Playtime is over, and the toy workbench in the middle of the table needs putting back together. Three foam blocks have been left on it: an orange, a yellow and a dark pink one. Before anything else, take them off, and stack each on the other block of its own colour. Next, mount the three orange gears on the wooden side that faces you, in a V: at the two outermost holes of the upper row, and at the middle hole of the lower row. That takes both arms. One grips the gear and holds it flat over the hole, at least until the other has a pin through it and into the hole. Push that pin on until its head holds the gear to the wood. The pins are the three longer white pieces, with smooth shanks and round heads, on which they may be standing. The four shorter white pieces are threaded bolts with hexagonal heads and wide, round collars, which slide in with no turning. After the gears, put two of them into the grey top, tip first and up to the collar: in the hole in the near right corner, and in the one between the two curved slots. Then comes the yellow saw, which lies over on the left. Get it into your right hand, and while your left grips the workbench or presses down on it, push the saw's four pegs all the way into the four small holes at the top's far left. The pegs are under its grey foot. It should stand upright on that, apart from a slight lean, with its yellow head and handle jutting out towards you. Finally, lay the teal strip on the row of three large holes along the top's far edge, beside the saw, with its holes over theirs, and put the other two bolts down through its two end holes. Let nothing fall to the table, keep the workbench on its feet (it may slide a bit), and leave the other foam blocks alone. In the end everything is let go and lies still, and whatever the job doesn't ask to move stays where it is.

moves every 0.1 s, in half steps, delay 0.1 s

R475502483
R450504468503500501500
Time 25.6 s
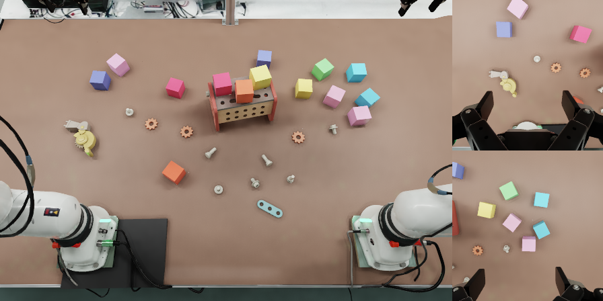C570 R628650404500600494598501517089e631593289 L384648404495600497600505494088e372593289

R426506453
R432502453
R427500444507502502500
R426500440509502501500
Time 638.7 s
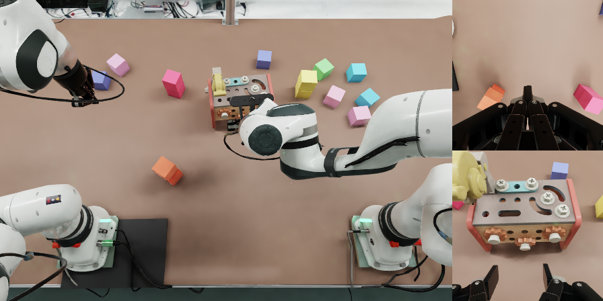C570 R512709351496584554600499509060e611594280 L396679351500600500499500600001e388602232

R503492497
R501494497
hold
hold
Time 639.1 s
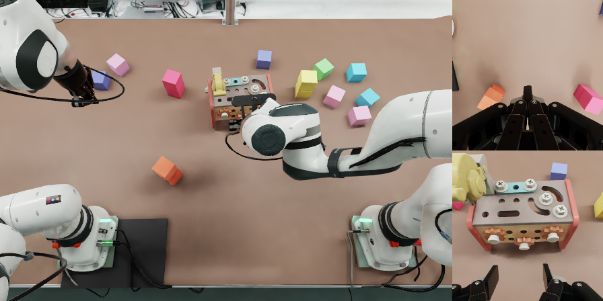C570 R512708351495584554600500509060e612594279 L396679351500600500499500600001e388602232

R498504501
R497504503
R497504503
R497502503
R497502503
R496502501
R496502501
R496502501
R496502501
R496502501
R496502501
R496502501
R496532508498500507460
R496562514494500513460
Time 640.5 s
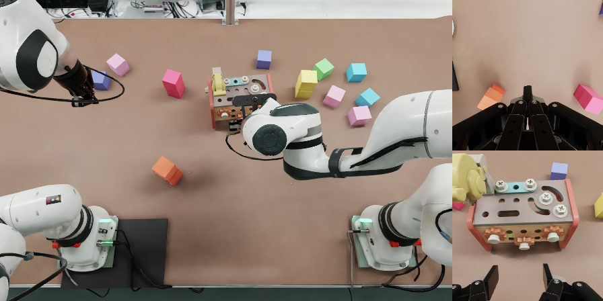C570 R512708350494584554600501510059e612594280 L396679351500600500499500600001e388602232

R497578518492502515460
R504594524493502517460
R502596527494502519474
R501588523493502517484
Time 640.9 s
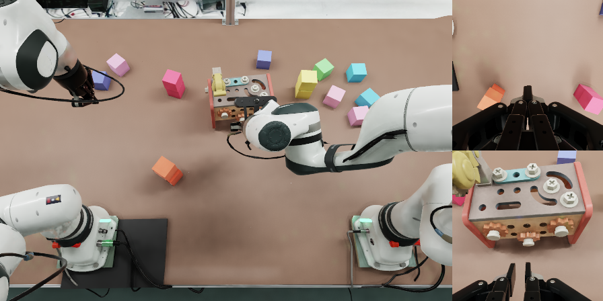C570 R511720353486586549599511509002e607596284 L396679351500600500499500600001e388602232

R503586522493502517500
R500578521492502515500
R500566519494502515500
R496556520495502512500
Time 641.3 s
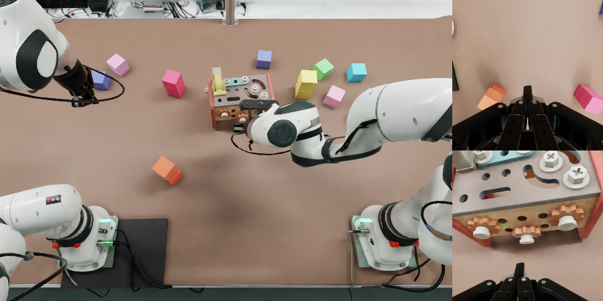C570 R512733355480587544598519507001e601600289 L396679351500600500499500600001e388602232

R493546523499502509500
R492538521500500506500
R492530521500500506500
R493522517
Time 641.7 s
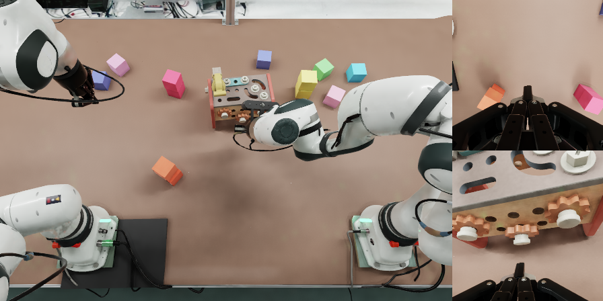C570 R512738357477587543597523505001e596603292 L396679351500600500499500600001e388602232

R495516518
R495512518
R496510520
R497508522501500504500e494512519
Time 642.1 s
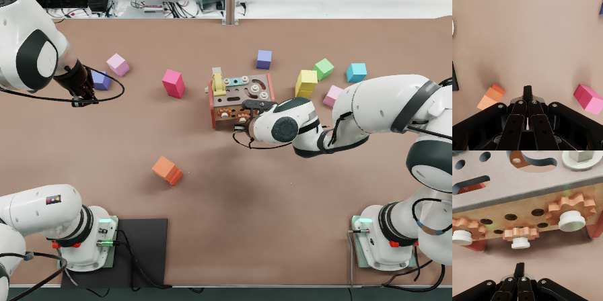C570 R511741359476587542597524505001e594605294 L396679351500600500499500600001e388602232

R497508522e494510521
R499508517
R497506509
R494504502
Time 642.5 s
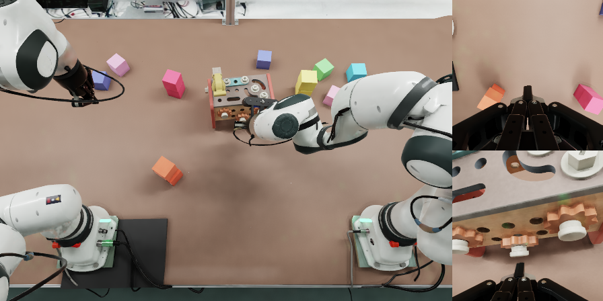C570 R511742363475587542597526504001e593606296 L396679351500600500499500600001e388602232

R493502498
R495502497
hold
hold
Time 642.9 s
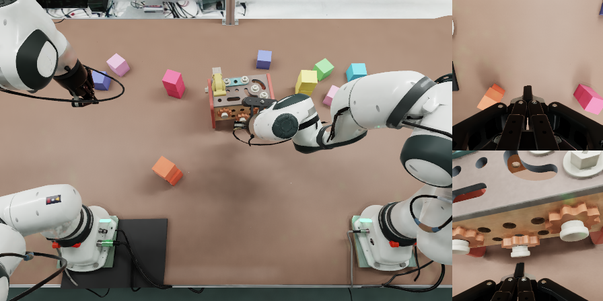C570 R511742362474587542596526505001e593606296 L396679351500600500499500600001e388602232

hold
hold
hold
hold
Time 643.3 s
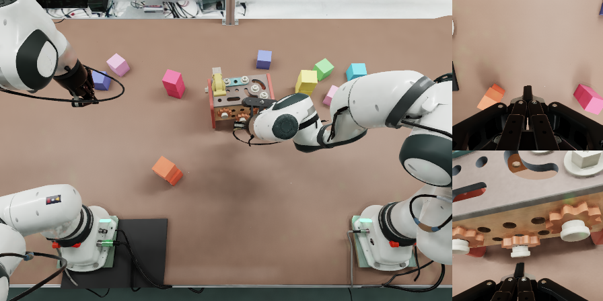C570 R511742362474587542596526505001e593606296 L396679351500600500499500600001e388602232

hold
R501502502
R500504506
R501506508
R499506511
R499506509
R499504504
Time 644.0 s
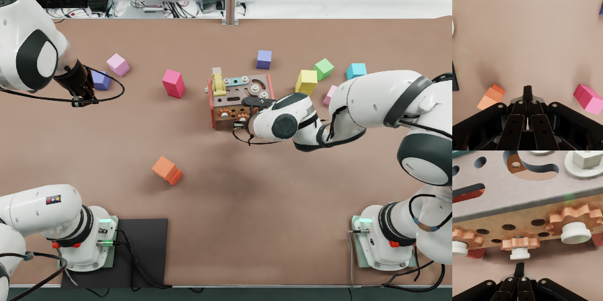C570 R511743363475587543596526505001e592607297 L396679351500600500499500600001e388602232

R499502503
R499500503
R499500504
R499500504
R499500504
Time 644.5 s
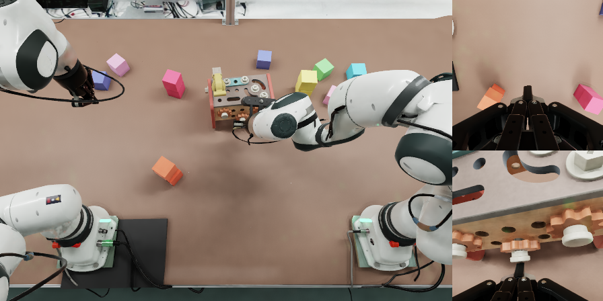C570 R510743364475587543596526505001e592607297 L396679351500600500499500600001e388602232

R499502504
R499500504
hold
R499498503
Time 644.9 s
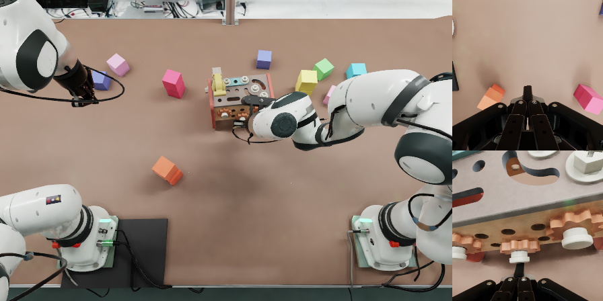C570 R510743365475587543596526505001e592607297 L396679351500600500499500600001e388602232

R499496503
R499496503
R501494502
R501494502
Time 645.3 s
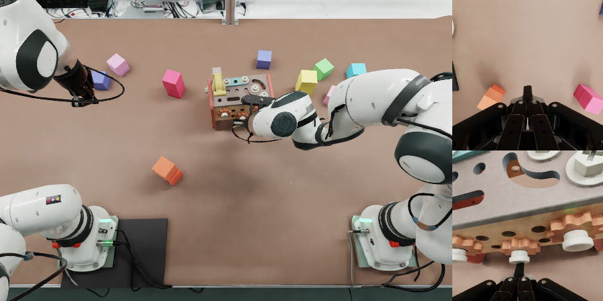C570 R510743365474587543596526504001e592607298 L396679351500600500499500600001e388602232

R501494502
R501492502
R501492504
R501490504
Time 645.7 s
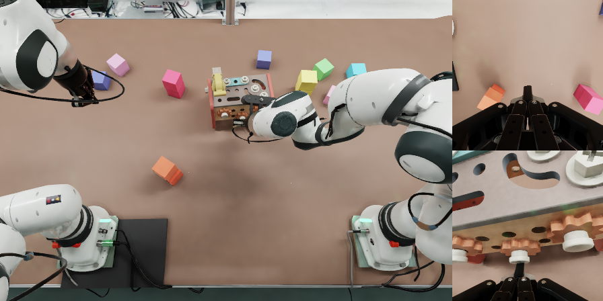C570 R510743365474587543596527504001e592607298 L396679351500600500499500600001e388602232

R502488506
R502488506
R502488506
R502488506
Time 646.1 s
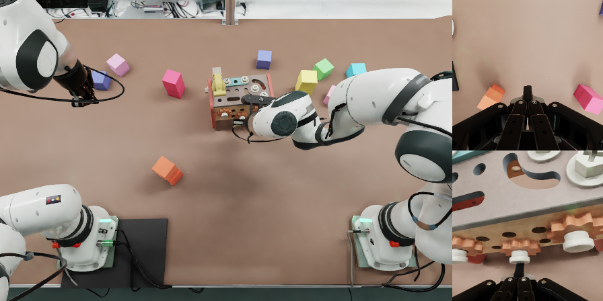C570 R510743365474587543596527504001e592607298 L396679351500600500499500600001e388602232

R502488506
R503490503
R505490503
R504492501
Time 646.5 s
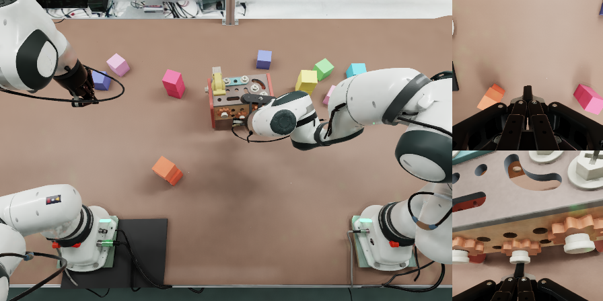C570 R510742366474587542596526505001e592607298 L396679351500600500499500600001e388602232

R506492500
R506494498
R506496498
R507500496
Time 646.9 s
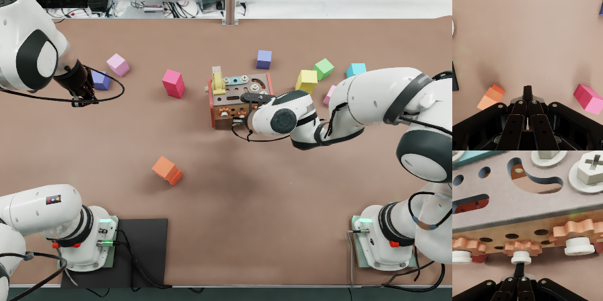C570 R510741366474587543596526505001e593607298 L396679351500600500499500600001e388602232

R505502496
R504504494
R503504495
R503504495
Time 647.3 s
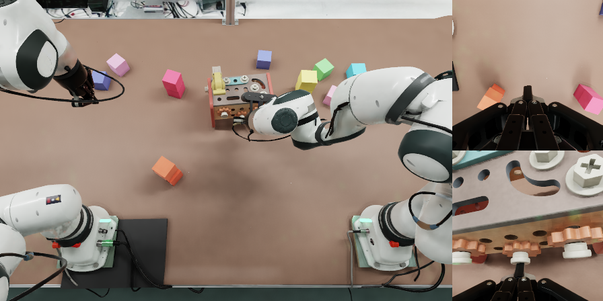C570 R510741366474587543596526505001e593607298 L396679351500600500499500600001e388602232

R501502496
hold
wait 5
R507486477
R517470455
